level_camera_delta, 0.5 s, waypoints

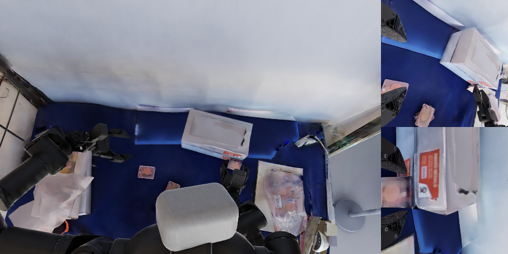R 218 1185 309, 23 53 81, 96 0 -28, 66. L -240 1067 347, 72 68 15, 20 0 -98, 78. Camera 1240, 1 93 38, 100 -1 0

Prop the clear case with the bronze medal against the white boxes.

R496488486500500500501 L500500500500500500501
